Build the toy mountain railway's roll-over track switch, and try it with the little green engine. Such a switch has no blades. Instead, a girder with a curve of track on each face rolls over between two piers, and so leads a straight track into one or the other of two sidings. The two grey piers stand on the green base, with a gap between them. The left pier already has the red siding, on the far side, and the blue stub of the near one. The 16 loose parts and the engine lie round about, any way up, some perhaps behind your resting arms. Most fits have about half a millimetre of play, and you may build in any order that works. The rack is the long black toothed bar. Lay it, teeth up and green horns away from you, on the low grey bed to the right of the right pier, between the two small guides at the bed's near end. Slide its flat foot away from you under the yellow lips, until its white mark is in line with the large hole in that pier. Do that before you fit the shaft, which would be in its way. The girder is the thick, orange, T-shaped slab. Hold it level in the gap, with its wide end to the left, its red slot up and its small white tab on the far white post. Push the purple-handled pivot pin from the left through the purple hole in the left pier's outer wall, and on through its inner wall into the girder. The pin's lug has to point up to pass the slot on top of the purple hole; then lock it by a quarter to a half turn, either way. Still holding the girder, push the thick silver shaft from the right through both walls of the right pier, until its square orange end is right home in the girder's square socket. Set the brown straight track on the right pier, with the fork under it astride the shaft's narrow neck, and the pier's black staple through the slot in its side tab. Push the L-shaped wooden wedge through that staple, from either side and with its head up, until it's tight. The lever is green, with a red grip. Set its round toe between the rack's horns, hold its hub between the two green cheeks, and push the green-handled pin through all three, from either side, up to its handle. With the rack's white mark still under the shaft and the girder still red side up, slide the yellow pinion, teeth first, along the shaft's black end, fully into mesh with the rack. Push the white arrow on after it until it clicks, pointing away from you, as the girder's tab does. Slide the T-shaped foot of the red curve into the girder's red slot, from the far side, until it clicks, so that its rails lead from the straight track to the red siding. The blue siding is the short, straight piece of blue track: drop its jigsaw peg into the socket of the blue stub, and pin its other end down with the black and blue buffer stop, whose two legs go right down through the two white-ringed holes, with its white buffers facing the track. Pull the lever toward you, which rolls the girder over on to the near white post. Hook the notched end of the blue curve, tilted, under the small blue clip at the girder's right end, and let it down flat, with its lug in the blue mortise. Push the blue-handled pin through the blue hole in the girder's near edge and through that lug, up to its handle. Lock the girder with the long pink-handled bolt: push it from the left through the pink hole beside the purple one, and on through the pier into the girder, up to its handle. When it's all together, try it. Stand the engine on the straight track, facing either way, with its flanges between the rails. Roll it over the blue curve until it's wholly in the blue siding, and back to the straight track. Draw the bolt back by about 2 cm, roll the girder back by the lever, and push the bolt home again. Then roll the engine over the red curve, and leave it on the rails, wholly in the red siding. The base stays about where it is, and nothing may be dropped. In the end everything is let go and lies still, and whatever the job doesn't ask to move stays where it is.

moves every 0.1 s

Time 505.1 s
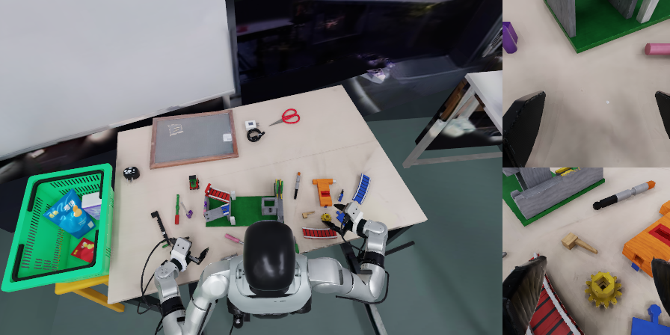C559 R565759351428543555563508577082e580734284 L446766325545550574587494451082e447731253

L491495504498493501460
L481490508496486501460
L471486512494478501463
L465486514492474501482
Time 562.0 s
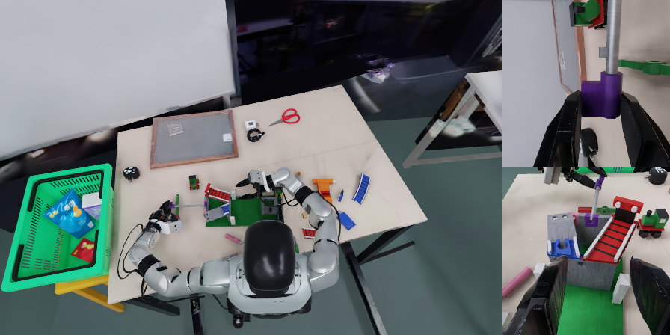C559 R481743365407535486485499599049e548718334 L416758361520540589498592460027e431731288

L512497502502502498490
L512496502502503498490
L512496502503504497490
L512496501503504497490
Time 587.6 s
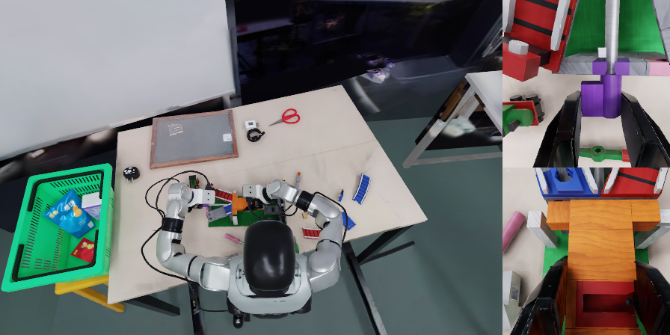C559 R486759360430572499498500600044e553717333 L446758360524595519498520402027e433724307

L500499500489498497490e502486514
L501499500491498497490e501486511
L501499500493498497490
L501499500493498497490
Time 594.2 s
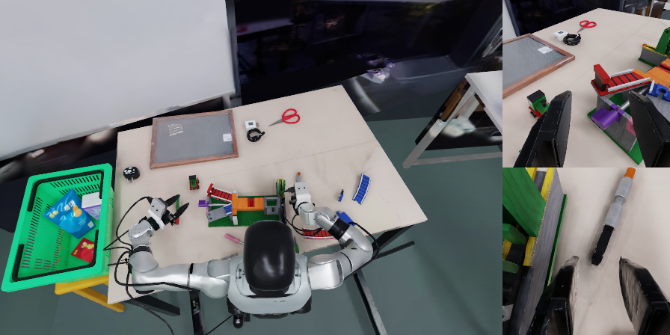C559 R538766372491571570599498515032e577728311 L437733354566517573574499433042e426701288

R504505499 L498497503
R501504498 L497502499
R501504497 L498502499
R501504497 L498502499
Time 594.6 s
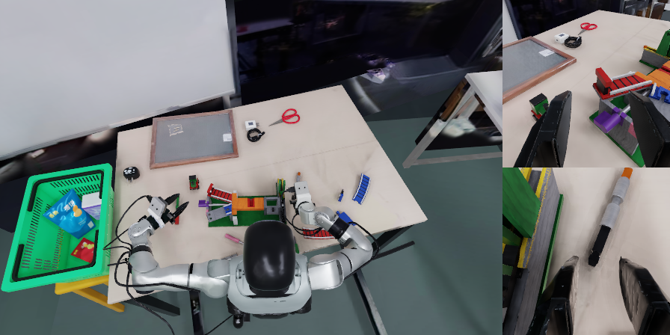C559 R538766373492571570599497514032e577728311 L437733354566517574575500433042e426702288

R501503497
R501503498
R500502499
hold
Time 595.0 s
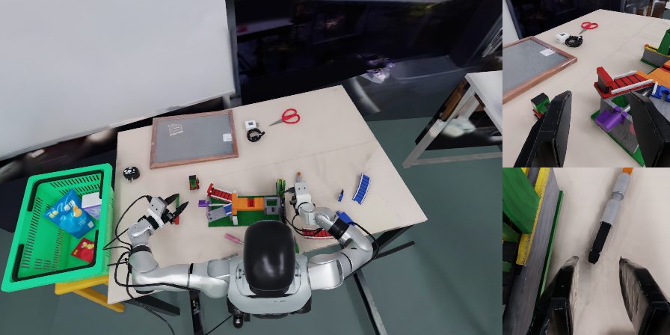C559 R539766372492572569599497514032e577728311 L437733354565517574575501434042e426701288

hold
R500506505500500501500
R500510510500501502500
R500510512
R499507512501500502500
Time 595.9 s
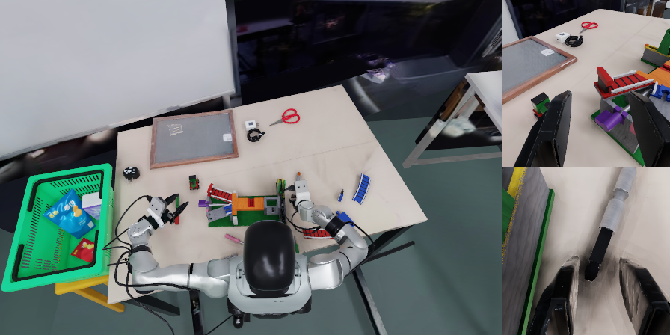C559 R539772377491572568599500514032e574730313 L436733354565517574575501433042e426701288

R498502508
R498502507
R498501506
R499499505
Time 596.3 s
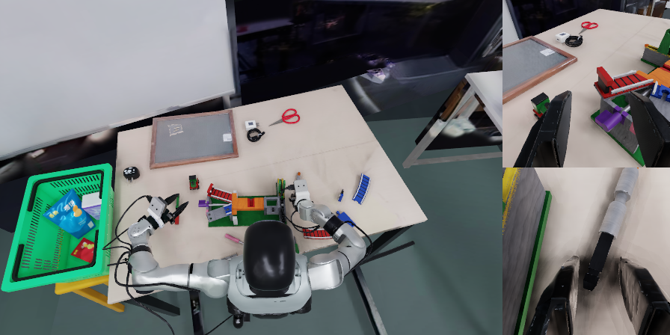C559 R539774378491572569599500513032e573731314 L436733354565517574575501433042e426701288

R498498503
R498498502
R498498502
R498498502501500500468
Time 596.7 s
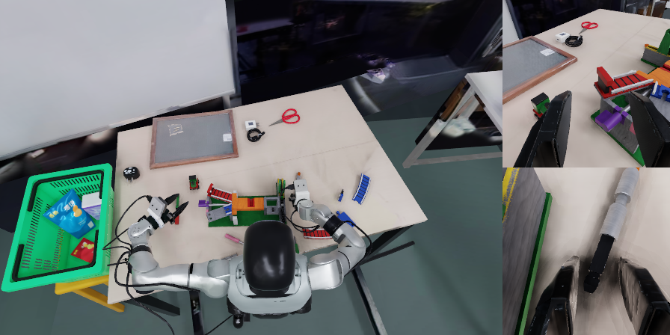C559 R538774379491572569599500514025e573731314 L436733354565517574575501433042e426701288

R499498502501500500468
R499498502501500500483
R500498501501500500491
R500499501501500500491
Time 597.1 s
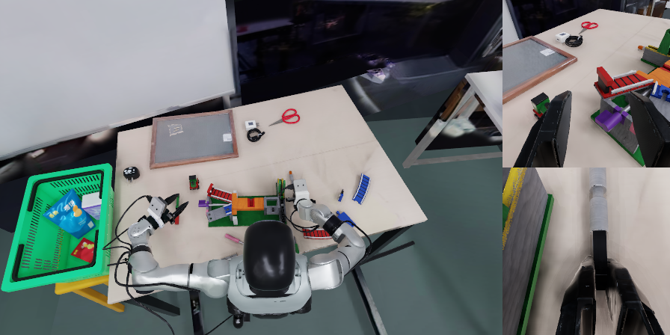C559 R538774379490572569599500514010e572731314 L436733354565517574575501433042e426701288

R500499501501500501491
hold
hold
hold
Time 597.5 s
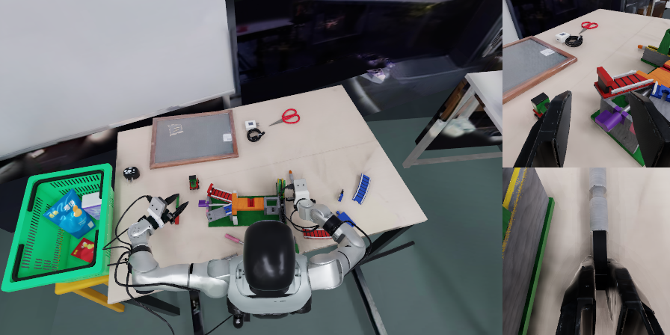C559 R538774379490571570599500514010e573731314 L436733354565517574575501433042e426701288

hold
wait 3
R501490499 L512500501498506505513
R501481498 L525501502496512509513
R507473495499496500491 L544506504493520515508
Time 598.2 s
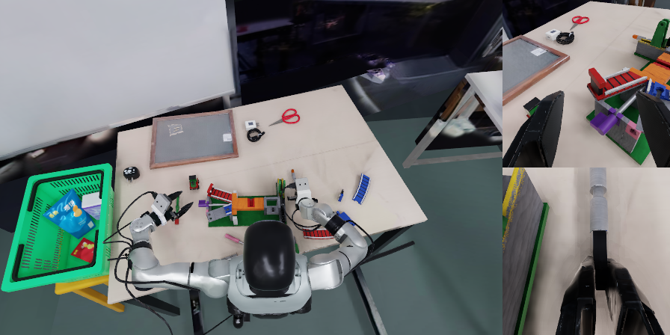C559 R540770379491571570599499513010e575728313 L442732355571524567568505427054e426700290

R511469494499491501491 L555512504490524519500
R520470493499485501491 L560523502488526522500
R520472492499481502491 L558533500485526524500
R523474492499478501491 L547537499486522522500
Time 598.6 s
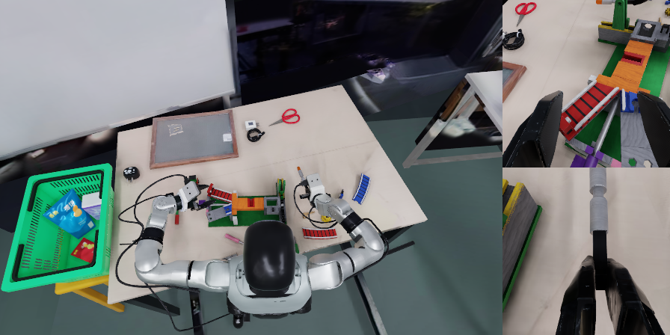C559 R549760376480572567596499530010e582718310 L462735359580545541540512409055e426706295

R523476492499475501491 L536537497487518520500
R523479493499474500491 L525532496490513515500
R525481494499475500491 L522523497493511511500
R521485492499474500491 L518518498495509509500
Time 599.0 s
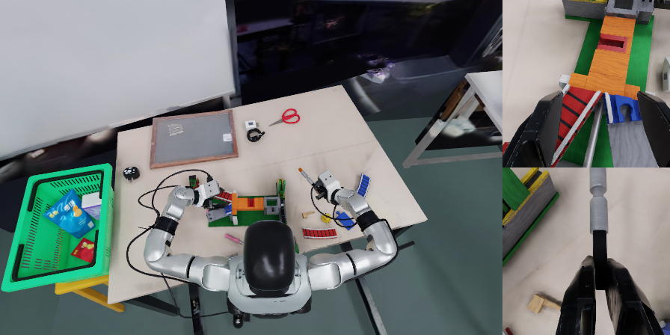C559 R556752373458572556581501559010e586709306 L471744358576561522523507403055e428712304

R521488491499473499491 L517513499496508507500
R515493488499468499491 L516512499497508506500
R511497486499465499491 L516511500497508506500
R500506484499463498491 L515511501498507506500
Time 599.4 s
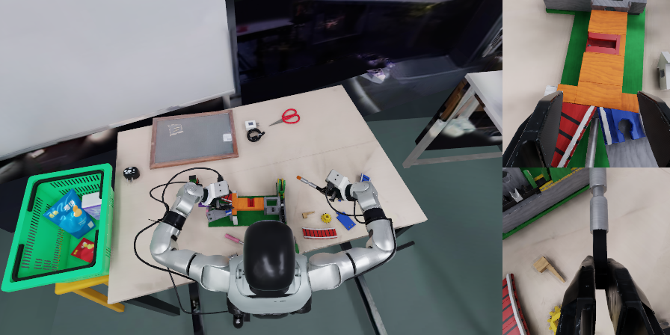C559 R559749369441571537555502583010e586708308 L476748358573567514514504401055e431714309

R493512483499463498491 L515511501498507506500
R486517483499466498491 L515511500498507506500
R482520485500470499491 L516510501498507506500
R483518488500478499491 L515510501499507505500
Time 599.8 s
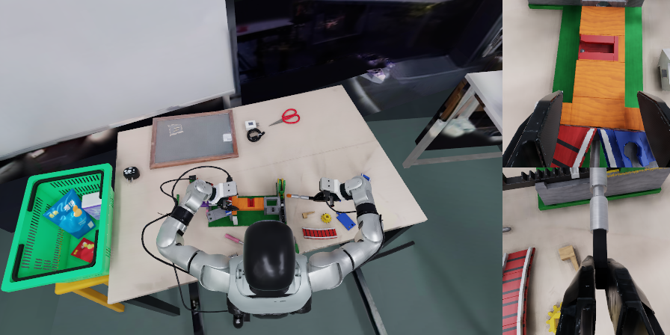C559 R552756363431572505510502600010e580714315 L481753359569572505506502400055e434716314

R485515492500485499491 L514510501499507505500
R493507497500493499491 L509506501500505503500
R498502500 L506501501500503502500
R501499501 L504498501
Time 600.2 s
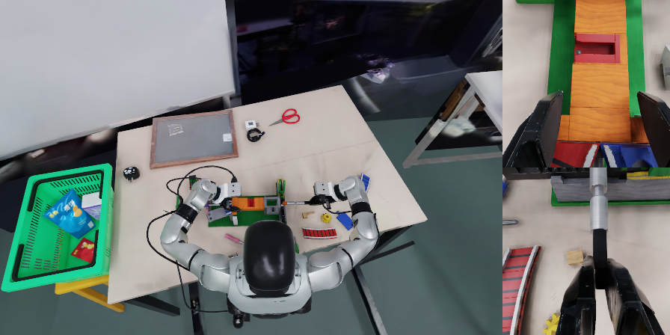C559 R549759361431573498499502600010e578716318 L483756359566575502502500400055e436717317

L505496500
R500499502 L505496501
L505496501
R500499502 L504497500
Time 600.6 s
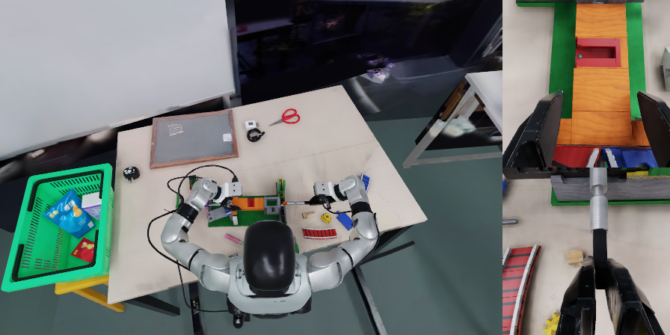C559 R549759361432573498499502600010e578716318 L484755359566575501502500400055e437717317

L502498500
L502498500
hold
hold
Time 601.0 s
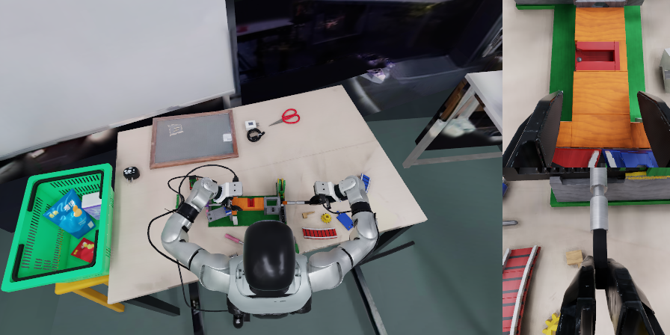C559 R549758361431573498500502600010e578716318 L484755359566575501501501400055e437717318

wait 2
L504504499
L506508499
L507510499
L503508500
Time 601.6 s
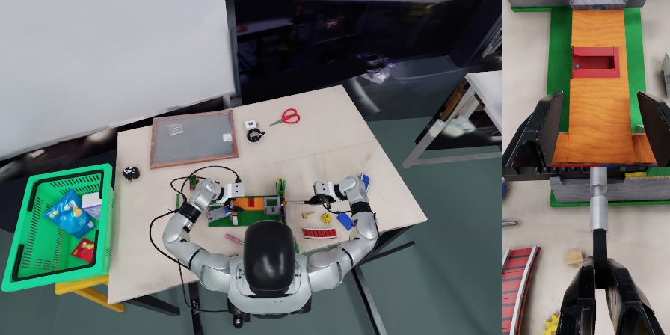C559 R549758361431572498500502600010e578716318 L486756359567575501500501400055e438718318

L503506500
L503507500
L504508500
L503507500
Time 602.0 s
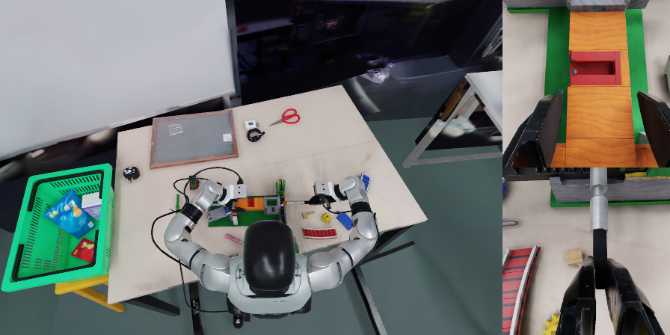C559 R549758361431572498500502600010e578716318 L488758359567575501500501400055e438719319

L502506500
L501505500
L501505500
L500504500
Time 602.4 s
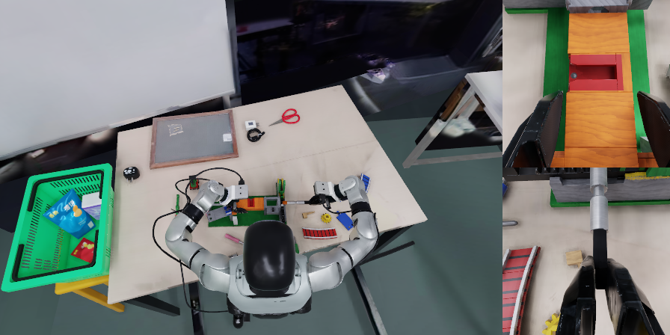C559 R549758361431572498500502600010e578716318 L489759359567575501500501400055e439720319

L499503500
L499502500
L499502500
L499502500500500500460
L499501500500501500460
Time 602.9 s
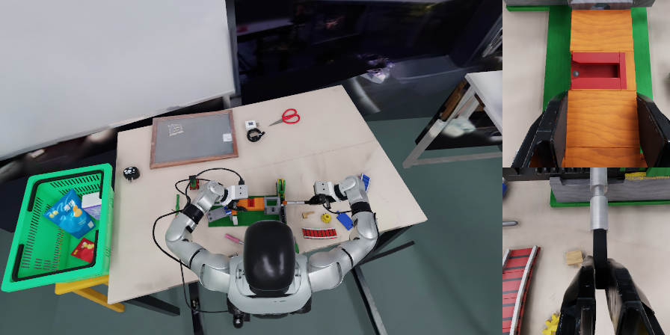C559 R549758361431572498500502600010e578716318 L489760359567575501501501400044e439720319

L500501499500501500460
L500501499500500500460
L500501500500500500460
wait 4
L500500500
L500500500499500499490
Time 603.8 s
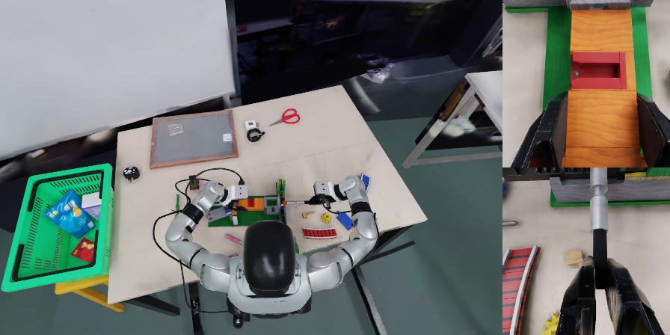C559 R549758361431572498500502600010e578716318 L489760359567574501500501400044e439720319

L500499500
hold
L500499500500500498490
L500499500
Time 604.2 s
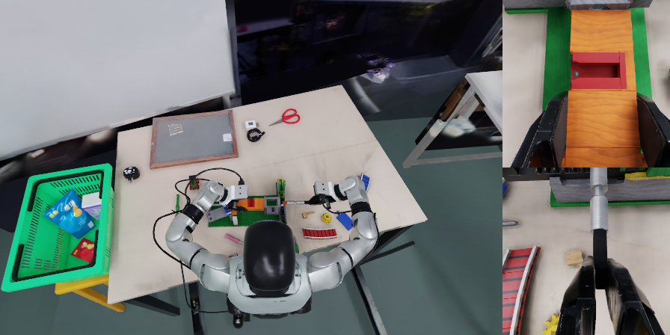C559 R549758361431572498500502600010e578716318 L489760359568574500499501400044e439721319

L500498500500500498490
L500499500499499498490
hold
L500498500
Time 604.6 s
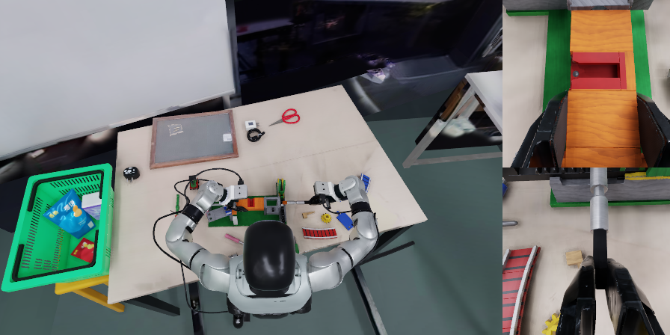C559 R549758361431572498500502600010e578716318 L489760359569573500500501400044e439721319

L500498500500500498490
hold
hold
hold
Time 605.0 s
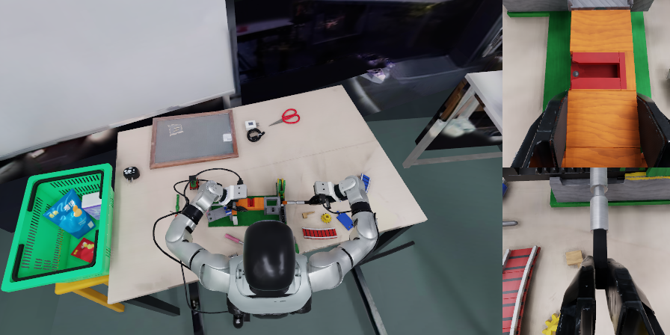C559 R549758361431572498500502600010e578716318 L489759359570572501500501400044e439721318

hold
hold
hold
hold
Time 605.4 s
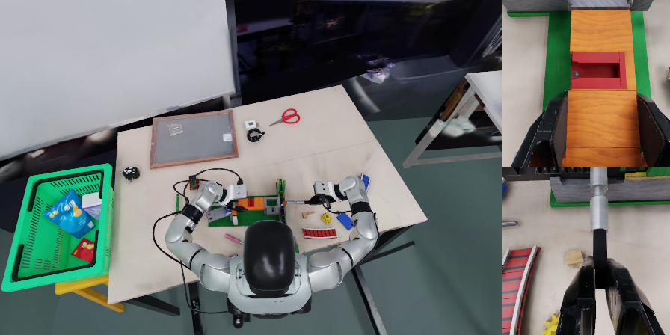C559 R549758361431572498500502600010e578716318 L489759359570572500500501400044e439721318

hold
hold
L501499500500500499490
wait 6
R498500500
R496499500
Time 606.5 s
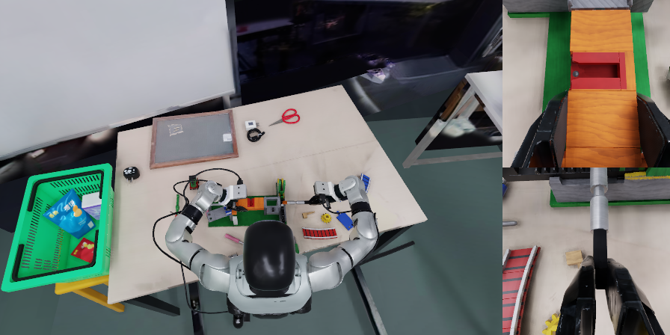C559 R549758361431572498500502600010e578716318 L489759359570571500500501400044e439721318

R494500500
R492499499
R493499499
R493499499
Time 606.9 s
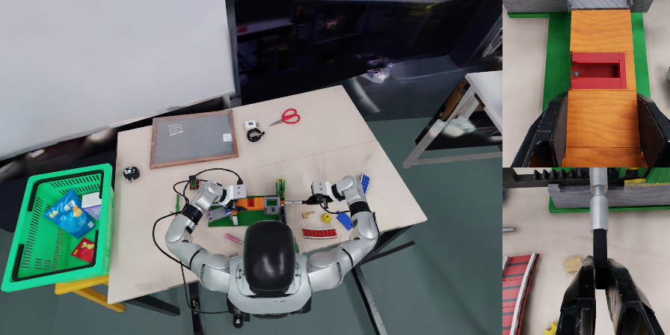C559 R547758361431572498500502600010e578716318 L489759359570571500500501400044e439721318

R493499499
R492500499
R494500500
R495500500e499495502
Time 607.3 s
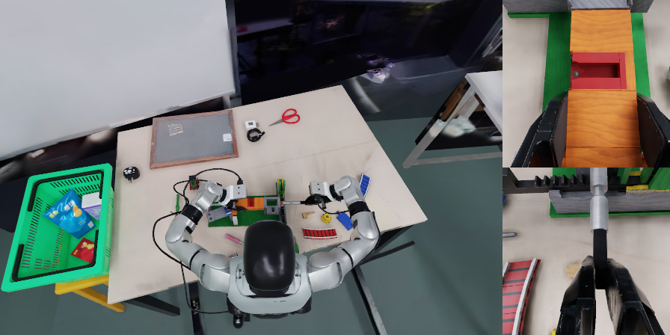C559 R545758361431573498500503600010e578715317 L489759359570571500500501400044e439721318

R497500500e499495502
hold
hold
hold
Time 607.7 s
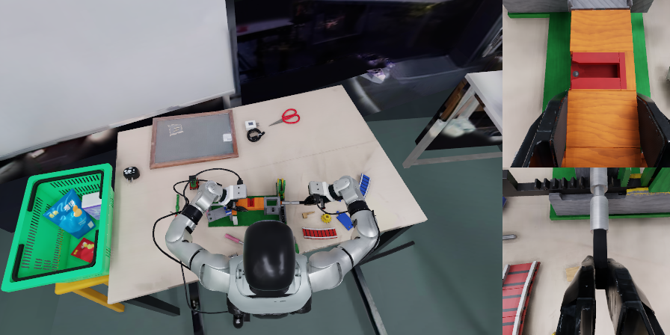C559 R544758361431572498500503600010e578714318 L489759359570571500500501400044e439721318

hold
hold
R498500500
R495500500
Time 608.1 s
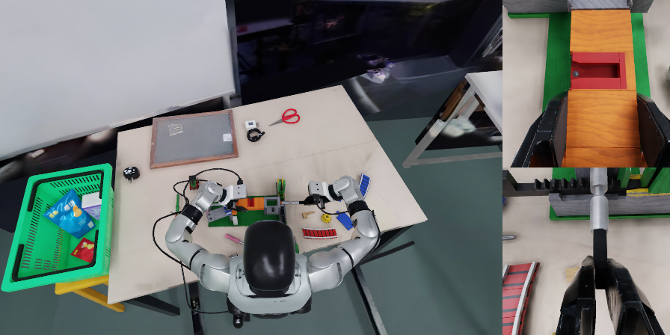C559 R544758361431572498500502600010e579714318 L489759359570571500500501400044e439721318

R493500500
R492500500
R492500500
R492500500
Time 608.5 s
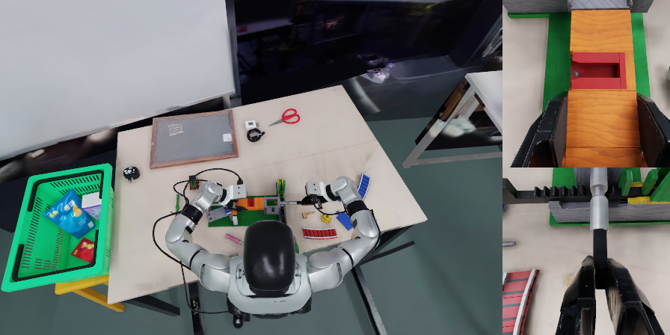C559 R541758361431573498500502600010e579714318 L489759359570571500500501400044e439721318

R492500501
R495500501
R497500501
R498500500
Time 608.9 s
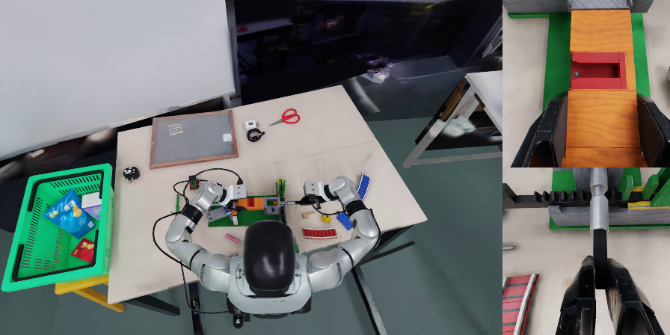C559 R540758361431573498500502600010e578714318 L489759359570571500500501400044e439721318

R498500501
hold
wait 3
R498500500
R496500500
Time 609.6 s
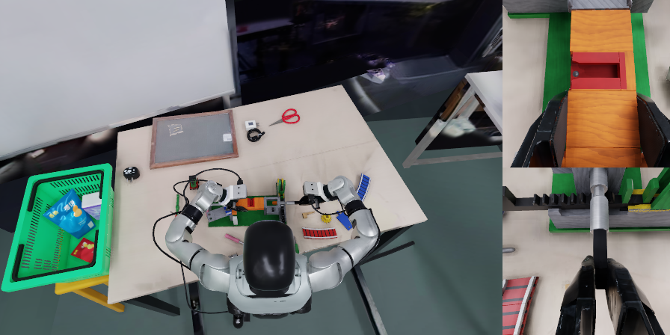C559 R539758361431573498499502600010e578714318 L489759359570571500500501400044e439721318

R494500501
R491500501
R491500501
R491500500
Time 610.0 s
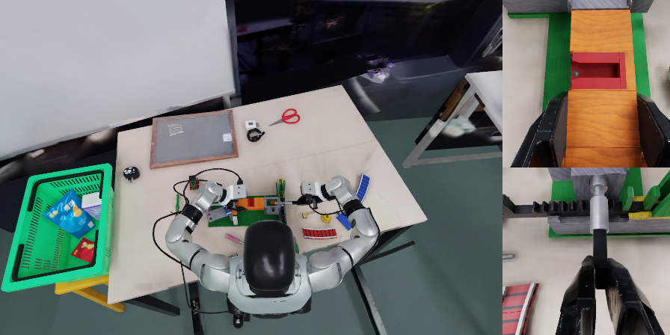C559 R537758361431573497499503600010e578714319 L489759359570571500500501400044e439721318

R491500500
R494500501
R497500501
hold
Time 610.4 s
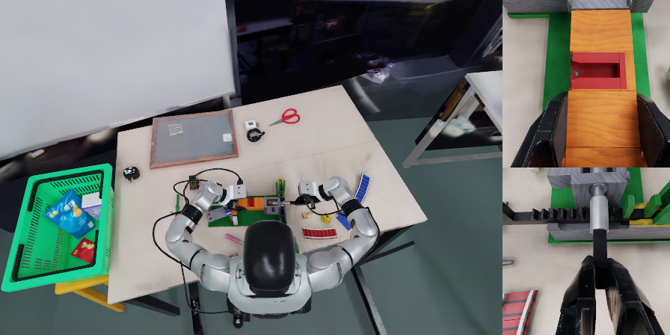C559 R535758361431572498499503600010e578714319 L489759359570571500500501400044e439721318

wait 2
R499499500
R498499500501499500491
R497498500
R496498500
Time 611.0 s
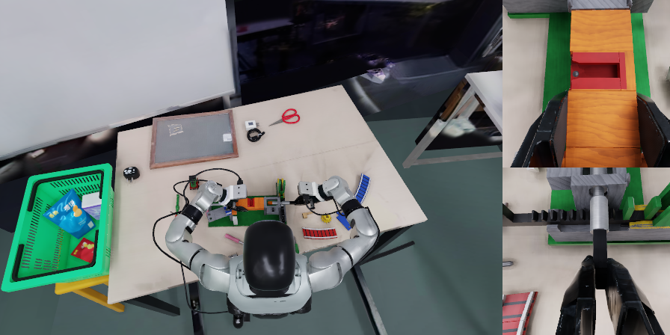C559 R535758361431573498499503600010e578714319 L489759359570571500500501400044e439721318

R494498500
R493499500
R493499500
R493499500
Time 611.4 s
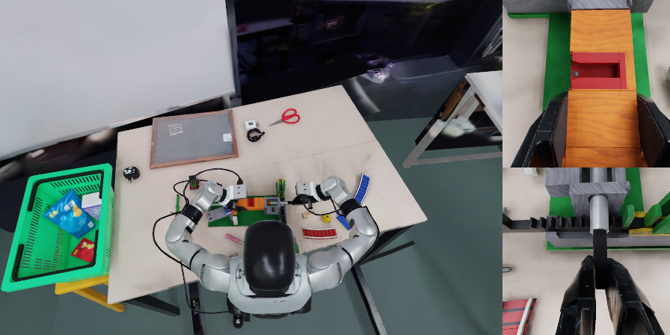C559 R533758361431573498500503600010e577714319 L489759359570571500500501400044e439721318

R493498499
R490498499
R491499499
R492499500501498502491
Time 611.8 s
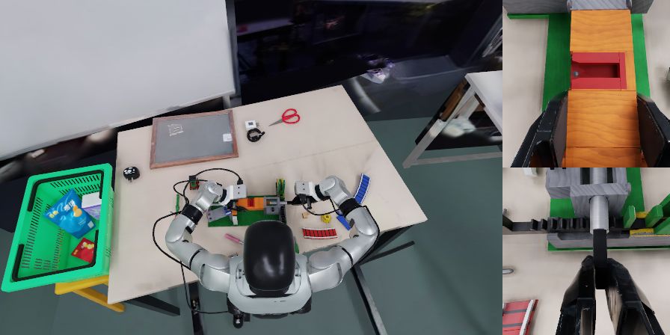C559 R533758361432574498500503600010e577714319 L489759359570571500500501400044e439721318

R493499500501498502491
R493499500501498502491
R493499499501498502491
R493499499501498502491
R493499499501498502491
R493499500501498502491
R493499500501498502491
R493499499501498502491
R493499500501498502491
R493499499501498502491
R493499499501498502491
R494498499501499500491
R495497499501499498491
R495497500501496498491
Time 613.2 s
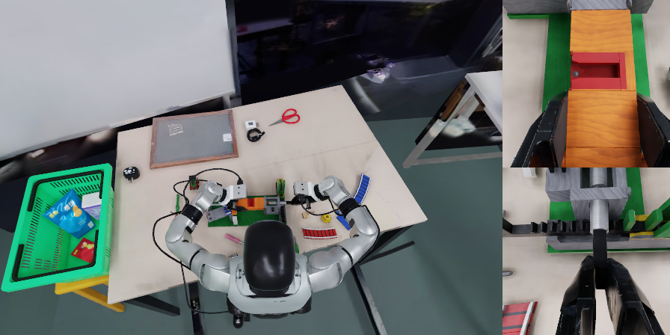C559 R532758361433574498500502600010e577713320 L489759359570571500500501400044e439721318

R499498502500494499491
R501500502500494503491
R502501502500495506491
R502502500501499507491
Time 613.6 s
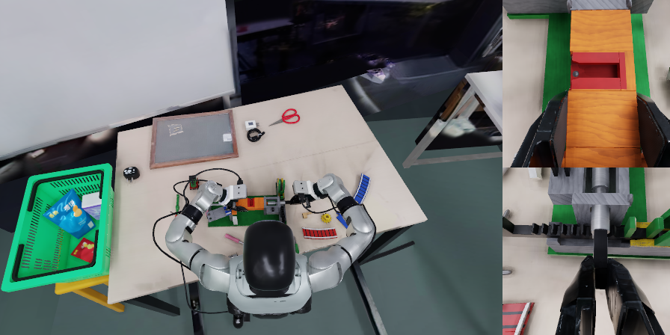C559 R531758361431573494494503600010e575714321 L489759359570571501500501400044e439721318

R502503499501503507491
R502502497500506504491
R503502496500508500491
R503500495499507496491
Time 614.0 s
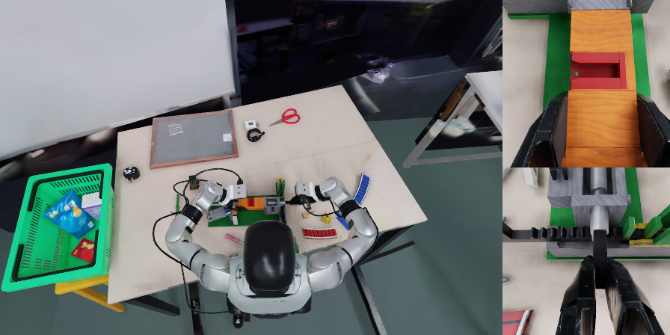C559 R531758361427569500500500600010e577715319 L489759359570571501500501400044e439721318

R502498496499505493491
R501499498498500493491
R501498499498496494491
R500499500499495499491
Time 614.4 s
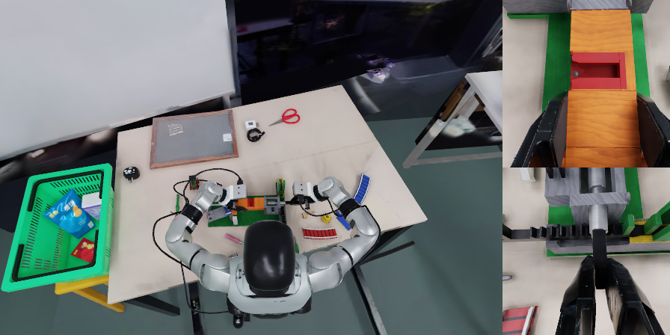C559 R531758361433574500501502600010e578713319 L489759359570571500500501400044e439721318

R498501500500496503491
R499501500500497503491
hold
hold
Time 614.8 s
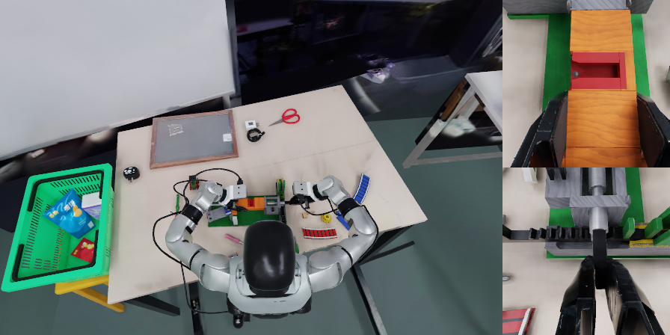C559 R530758361431572498499502600010e577714320 L489759359570571500500501400044e439721318

hold
hold
R500499499 L500499500
R499499499500500501491
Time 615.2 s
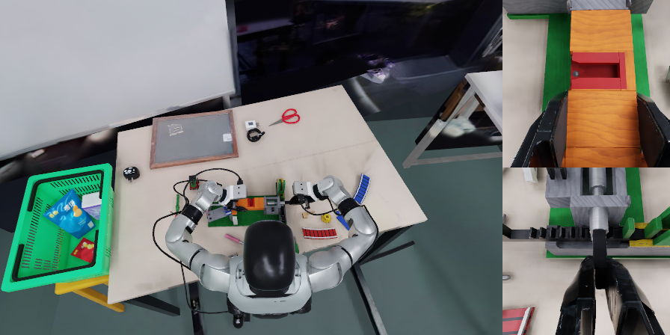C559 R530758361431572498498502600010e577714320 L489759359570571500500501400044e439721318

R498499499 L500499501
R497499500 L500500502
R497499499 L500501501
R496499499499499501491
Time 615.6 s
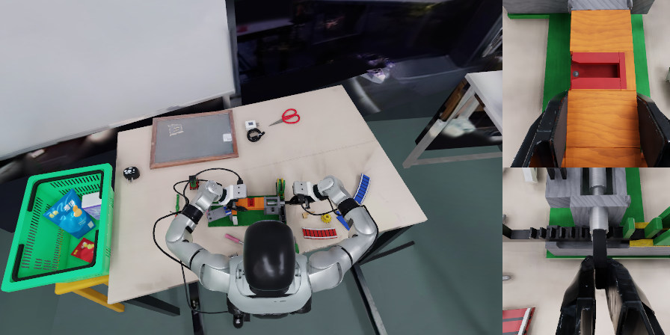C559 R530758361431572498499502600010e577714320 L489759359570571500500500400044e439721318

R495499499 L500501500
R495499499 L500501498
R494499500 L500501498
R494499499 L500500498
